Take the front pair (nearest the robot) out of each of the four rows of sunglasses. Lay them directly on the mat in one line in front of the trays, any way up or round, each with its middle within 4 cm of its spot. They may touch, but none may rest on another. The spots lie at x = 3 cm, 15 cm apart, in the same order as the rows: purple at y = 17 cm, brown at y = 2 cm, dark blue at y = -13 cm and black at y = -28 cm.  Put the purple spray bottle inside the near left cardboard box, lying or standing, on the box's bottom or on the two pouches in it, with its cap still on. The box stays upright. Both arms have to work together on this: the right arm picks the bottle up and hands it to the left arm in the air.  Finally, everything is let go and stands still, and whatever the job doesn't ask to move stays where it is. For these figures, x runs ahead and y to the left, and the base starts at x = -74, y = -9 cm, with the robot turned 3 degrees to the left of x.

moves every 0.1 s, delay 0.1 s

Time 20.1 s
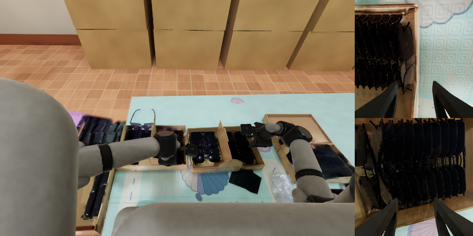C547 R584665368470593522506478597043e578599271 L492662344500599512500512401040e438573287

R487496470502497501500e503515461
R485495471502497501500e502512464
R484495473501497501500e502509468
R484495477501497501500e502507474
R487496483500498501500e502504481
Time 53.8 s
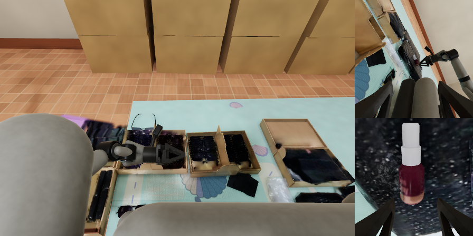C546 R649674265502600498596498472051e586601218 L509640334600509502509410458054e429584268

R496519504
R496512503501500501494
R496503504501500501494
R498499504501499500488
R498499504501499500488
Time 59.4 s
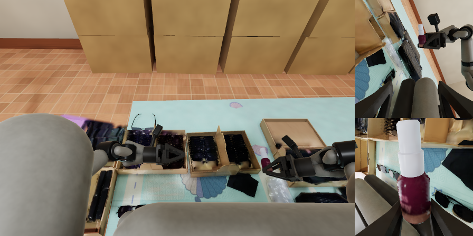C546 R577646322424562520565574515030e595599238 L509640334600509502509410458054e429584268

R465495511504495511500
R463493511505495512500
R463494509505495512500
R463495507504495512500
R462495506504495512500
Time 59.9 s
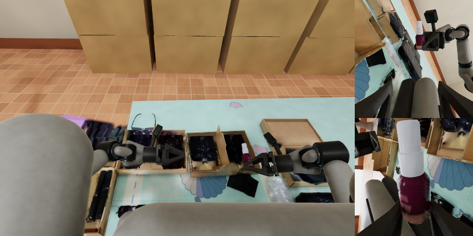C546 R560645326413546517549584525030e590602241 L509640334600509502509410458054e429584268

R461495506505495512500
R462495505505495512500e493502506
R462495505505495512500e494501507
R464497505504495510500
R467497505504496510500
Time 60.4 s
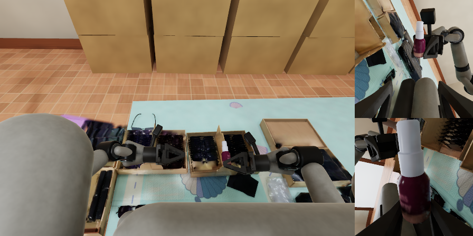C546 R542644328405528512530589533030e586605244 L509640334600509502509410458054e429584268

R470496504504496509500
R476496503503497507500
R481495503503498506500
R485495503502498505500
R487497502502498504500
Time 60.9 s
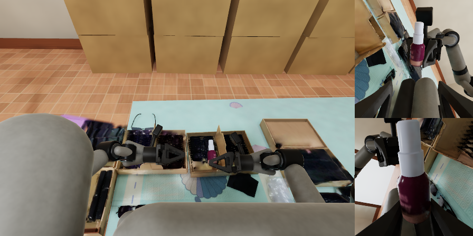C546 R530644329402516508518591539030e581607246 L509640334600509502509410458054e429584268

R489497503502498503500
R490497502502498503500
R491497502502499503500
R491497502501499503500
R490497501501498502500e503497505
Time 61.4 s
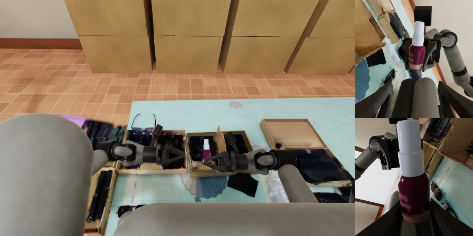C546 R526644330401510507512591540030e580607248 L509640334600509502509410458054e429584268

R492497501e505496504
R497496502
R502499502
hold
hold
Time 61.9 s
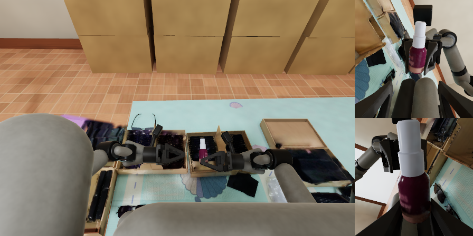C546 R523643330400508505510591541030e580607249 L509640334600509502509410458054e429584268

hold
hold
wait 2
L509499502
L519498503
L529497504
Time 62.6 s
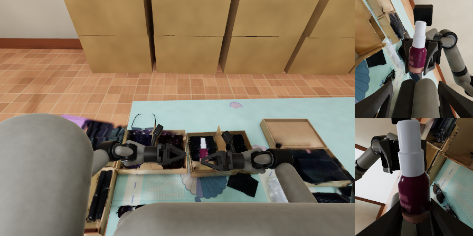C546 R524643330401509505510590542030e580606249 L511640335600509502509410458054e430585269

L532498504
L531500501
L527500501
L522502500
L521503499
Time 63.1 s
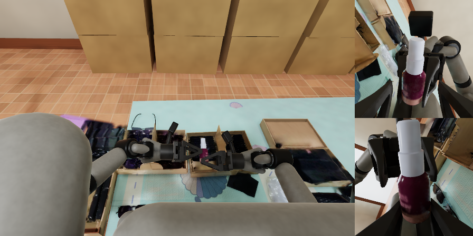C546 R524643330401509505510590542030e580606249 L525638337600508503508410457054e436590271

L513502498499500500494
L505502498499500500494
L500502498499501501488
L500502498499501501488
L500502498499500500488
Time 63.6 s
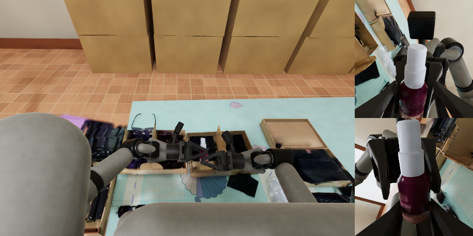C546 R523643330401509505510590542030e580606249 L529639337600508502508410458040e439591272

L501501499500500500488
L501500499500500500488
L501499499500501500488
L501499499500501500488
L501499499500500500488
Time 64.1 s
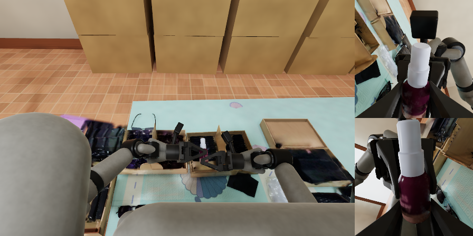C546 R523643330400508505510590542030e580606249 L529639337600508502509410458029e439591272

L501499499500500500504
hold
R500499500500500501520
R500499500500500501520
R500499500500500500514
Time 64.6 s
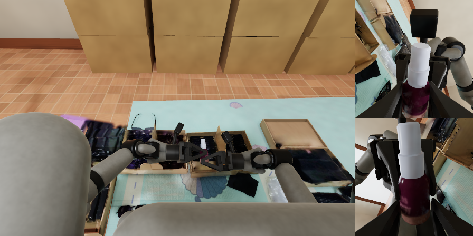C546 R523643330400509505510590542042e580606249 L529640336600508502508409458029e439591272

L499498502
L499498502
L499499501
hold
R508498499 L489498500
R517498499 L478497500
R525498499 L466498499500499501500
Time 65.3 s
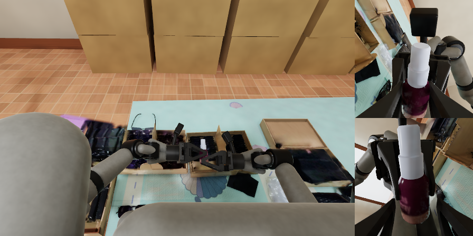C546 R525643330400508505509590542049e581606249 L527640336600509502509410458029e438591271

R527497499 L461499497499499502500
R521498499e518490500 L470499496
R522498499e520488501 L469500496498497507500
R526499499 L466500495498495513500
R521499499 L470502496498496512500
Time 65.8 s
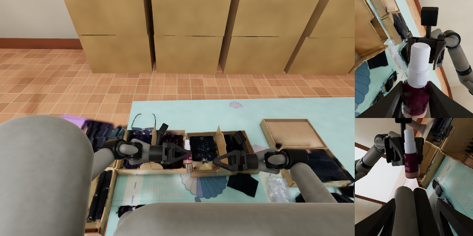C546 R536642329400508505509590542049e589602249 L512640335599516505517410459029e429585267

R523498500 L468504495498496512500
R524496500 L467504492497495513500
R523498500e518486502 L470503494498496511500
R519498500e518485503 L468505494498496512500
R518499499 L467504493497495513500
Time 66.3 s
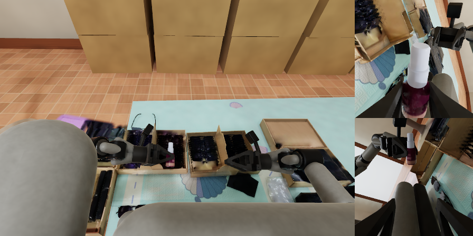C546 R546641329400508505509590542049e595598249 L497642334592537512539415464029e420577263

R515500499 L471502495498496511500
R507499500 L469503494498496512500
R502498501 L467503492498495514500
R501498501e509491503 L470503495498496512500
R501498501e510489503 L469502496498496512500
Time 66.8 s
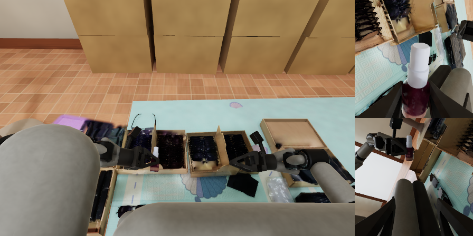C546 R550641329400508505509590542049e598596250 L482644330581557517559425470029e414568259

R503500500 L467502495498495513500
R503500501 L470501496499496511500
L470502496499496512500
L468502494498495513500
L472502495498496511500
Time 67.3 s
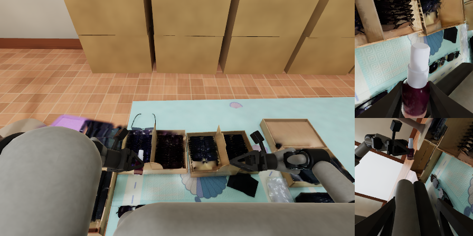C546 R551641329400508505510590542049e600594251 L468646329566573520575438477029e410559258

Re508491503 L471503494498496511500
Re508491503 L468503493498495513500
L472503494498496512500
L472505492498496511500
L469506492498495513500
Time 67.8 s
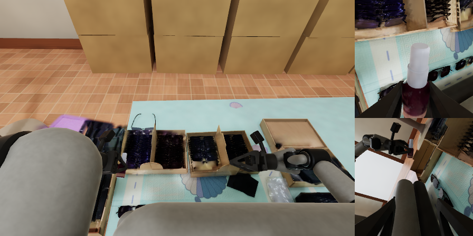C546 R550641329400508505509590542049e602592251 L453649327547585523588456484029e408551257

L472505492498495511500
L474505492496497511500
L468508491493497514500
R498499499e505493502 L476506493494498510500
Re506492502 L476505497496498510500
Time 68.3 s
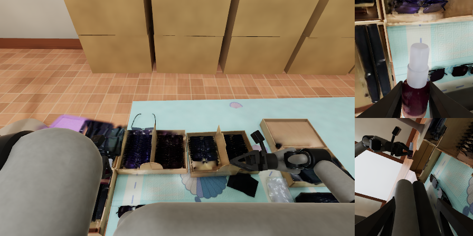C546 R551641329400508505510590542049e602592252 L438652323525595519597476492029e408549257

L471507494494499513500
R502499501 L475506495495499511500
L476505497496499510500
L472506497495499512500
L474506497495498511500
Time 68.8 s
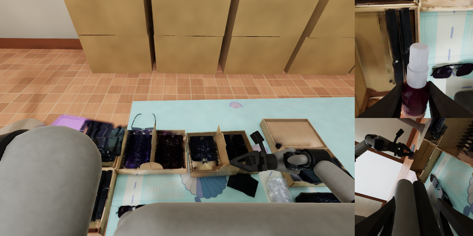C546 R551641329400508505510590542049e603590252 L426657319507599510600494496029e409552258

L481504499496499509500e507486519
L482501503498500508500
L481494513501500508500
L484494514502499507500e510483521
Re504494502 L490498505500500505500
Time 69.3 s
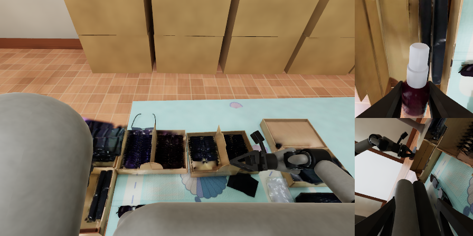C546 R551641329400508505510590542049e603590252 L415661316491600502600509498029e412549265

Re504493502 L494496509501499503500
L493497508500499503500
R501498501 L493500502499499503500
L494500500499500503500
L494500501499500503500
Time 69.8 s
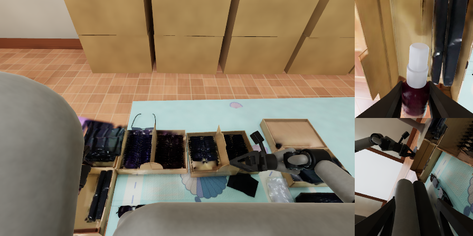C546 R550641328400508505509590542049e604589253 L411662316485599500599515498029e415546271

L496498504
L499498504
L500498502e503495504
Le503495504
L501497502
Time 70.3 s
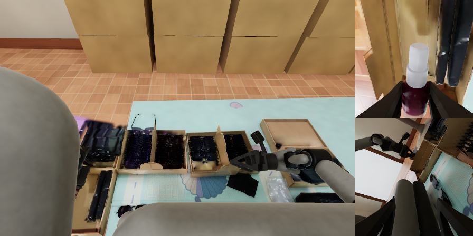C546 R551641329400508505510590542049e604589253 L410662315482598498598518497029e417546273

L502497504
hold
hold
hold
hold
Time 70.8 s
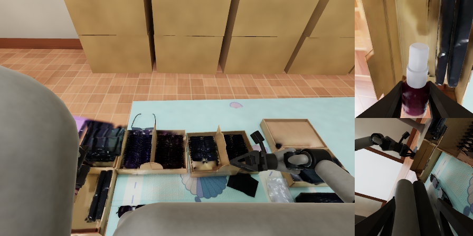C546 R551641329400508505510590542049e605589253 L410661317482598499598518498029e417545273

hold
hold
hold
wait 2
L501509500
L501517500
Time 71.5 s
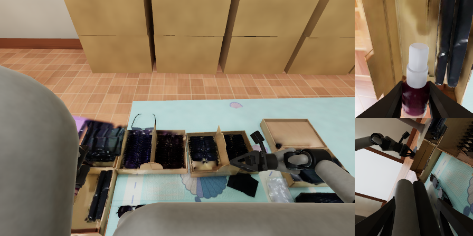C546 R551641329400508505509590542049e604589253 L410662317483598499598517498029e418546274

L501529499
L500535500
L501523500
L501521499
L496525502e514518511
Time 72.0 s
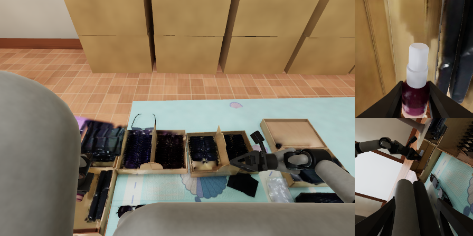C546 R551641329400508505509590542049e604589253 L410674316483599499599517498029e421555277

L495531502e517523512
L498531499
L500525501
L499519500
L499515500
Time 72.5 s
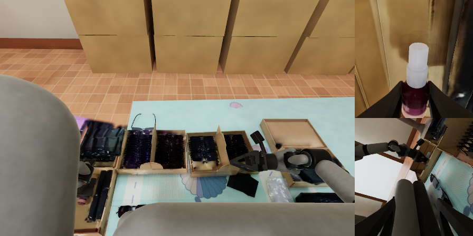C546 R551641329400508505509590542049e604589253 L408687317483599499599517498029e428565281

L498513500
L500508500
L500502500
L499499501500500501514
L498499500500500501514
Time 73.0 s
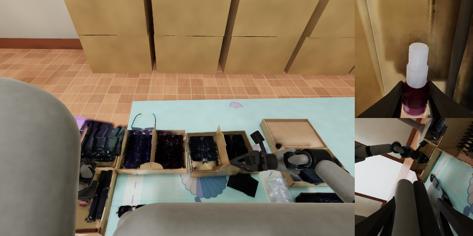C546 R551641329400508505509590542049e604589253 L408692316483599499599517498032e431569282

L499499500500500501509
hold
hold
hold
L501491499
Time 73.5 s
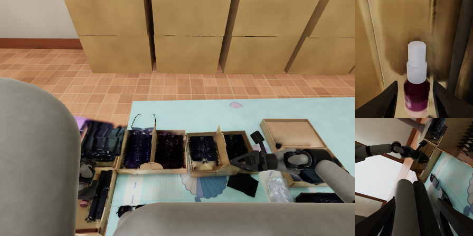C546 R551641329400508505509590542049e604589253 L407692317483598499598517498041e430569282

L502482500
L503473499
L498466499
L499457498
L501450498
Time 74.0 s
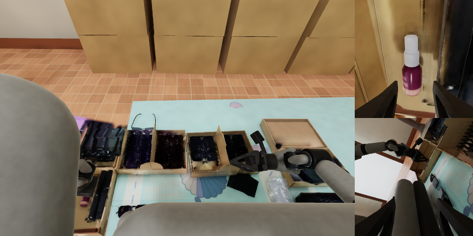C546 R551641329400508505509590542049e604589253 L411680317483598500598517498041e425558279

L502447499
L501449499e490455492
L500460498e497462497
L499468502
L500481505
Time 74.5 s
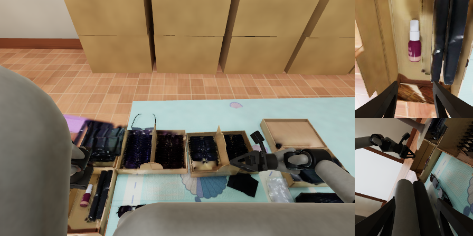C546 R551641329400508505509590542049e605589253 L413659316482598498598518498041e420542277

L500492503
L500499498
L499500496
L499499496
L500499496
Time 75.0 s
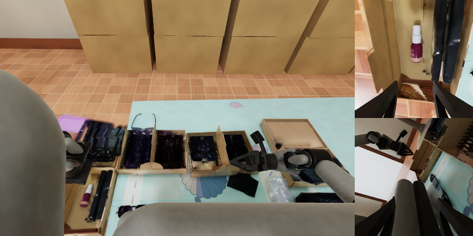C546 R551641329400508505509590542049e605589253 L413657317482598500598518498041e420539277

L500499498
hold
hold
hold
hold
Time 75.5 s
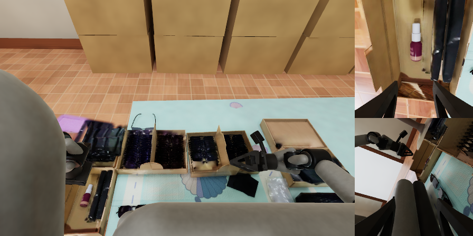C546 R551641329400508505509590542049e605589253 L413657317482598499598518498041e420539277

hold
hold
hold
hold
hold
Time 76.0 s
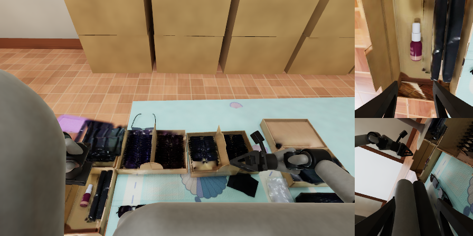C546 R551641329400508505509590542049e605589253 L413657317482598499598518498041e420539277

hold
hold
hold
hold
hold
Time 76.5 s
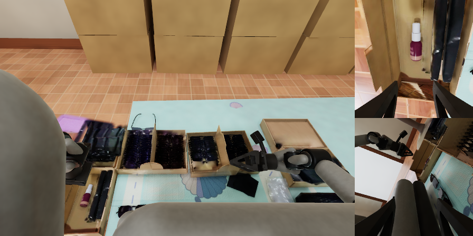C546 R551641329400508505509590542049e605589253 L413657317482598499598518498041e420539277

done
